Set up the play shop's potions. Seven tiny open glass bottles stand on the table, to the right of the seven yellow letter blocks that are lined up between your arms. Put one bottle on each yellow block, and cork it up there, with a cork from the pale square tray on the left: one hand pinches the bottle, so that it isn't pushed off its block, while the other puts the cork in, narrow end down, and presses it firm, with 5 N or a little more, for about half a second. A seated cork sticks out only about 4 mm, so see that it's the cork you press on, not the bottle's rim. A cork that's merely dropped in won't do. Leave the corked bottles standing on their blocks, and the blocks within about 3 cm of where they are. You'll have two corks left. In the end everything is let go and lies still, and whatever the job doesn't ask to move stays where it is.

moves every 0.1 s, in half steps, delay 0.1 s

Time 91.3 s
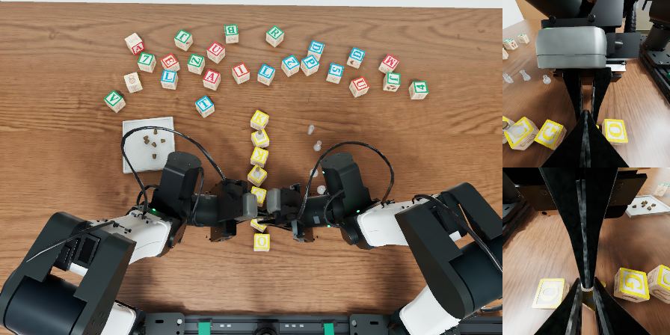C570 R507708301409542496496501600014 L510701302592539503503500400000

L490536490487496509500
L488542492488494513500
L486546493489492515500
L482552493487490517500
L480558494488488519500
L478560494488488521500
L478560494486488521500
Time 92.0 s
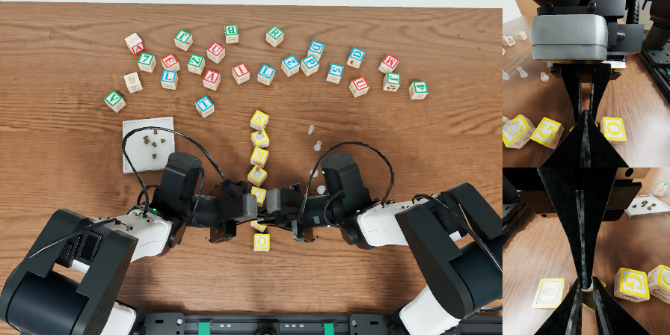C570 R507708301409542496496501600014 L510702302592540502503499400000

L478560494488488521500
L478558494488488521500
L478558494488488521500
L478558494488488521500
L478558494488488521500
L478558494488488521500
L480558494488488521500
L480558494488488521500
L478558494488488521500
L478558494488488521500
L476566493486486523500
L472572491483484526500
L472572491483484526500
L474572491485484526500
L474572491485486526500
L472572491485484526500
L472572491485484526500
L472572491485484526500
L474572491485484526500
L474572491485484526500
L472572491485484526500
L472572491483484526500
L472572491483484526500
L474572491485484526500
L484544493491490516500
L493518497495496505500
L496496501502498502500
L499476506510498498500
L502466508515498495500
R499500494 L502466508515498495500
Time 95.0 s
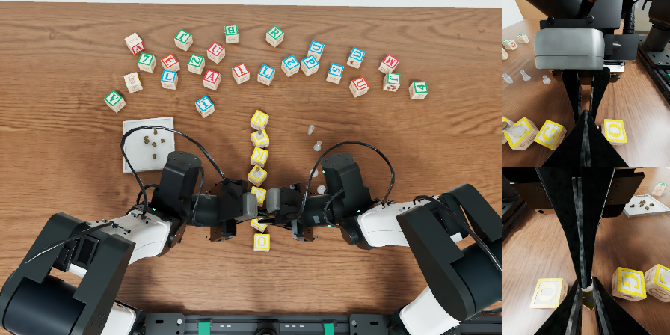C570 R507708302410543498497500600014 L511698303593538504503504400000

R499500494 L501468504514498497500
R499500496 L501466504514498497500
R499498496498498502518 L480472502510498498500
R500496498500498502518 L461484500
R498480498505498505510 L451492498496500503500
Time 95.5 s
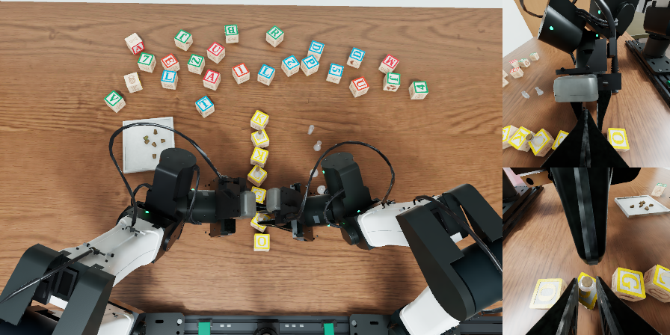C570 R507708302410543498497500600031 L509692303593535507504509400000

R496466501509498506500 L451492498496502503500
R498454498514498509500 L436494505494496511517
R501454494514498509500 L421496512492488520517
R502458487512498508500 L417502535501470533511
R502460487512498508500 L422512557507458545500
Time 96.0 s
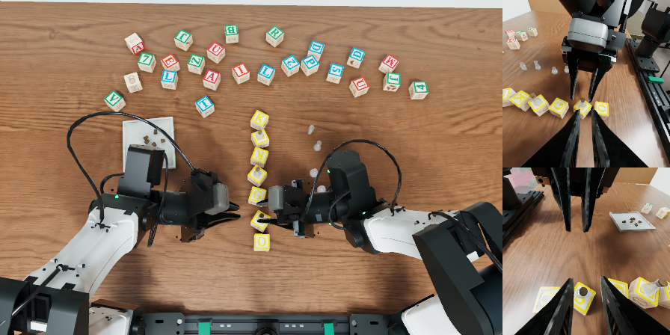C570 R506699303408538502497489599031 L495691302589545508512493401016

R516476491503498504500 L424530567496442558500
R531490492493498497500 L419542572482430563500
R555496497485498495500 L413550575468420564500
R567486507487496497500 L409550574462414563500
R573474536498500500507 L409550574457414560500
